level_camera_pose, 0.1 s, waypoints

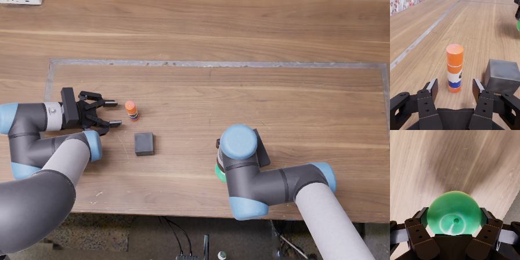R 95 1165 253, 0 100 0, 34 0 -94, 70. L -225 1172 416, 84 50 22, 26 0 -97, 50. Camera 1246, 0 95 30, 100 0 0
R524791313500600500534500406070 L444793354584550522526500403050

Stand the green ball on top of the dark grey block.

R487784329500600500562500422030 L444793354584550523527499404050
